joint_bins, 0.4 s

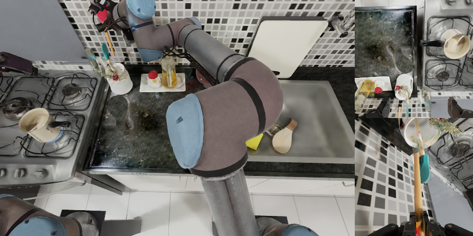R joints 116 -44 59 -157 -67 -7, 743 292 476, 48 67 -56, -75 65 14, 13. L joints 72 -125 111 -102 -82 -14, 376 385 603, 45 -1 -89, 3 100 1, 88. Camera 64 -28 944, 48 2 -88, 3 -100 -1

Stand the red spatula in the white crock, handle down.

128 136 140 108 128 128 1 128 128 128 128 128 128 255
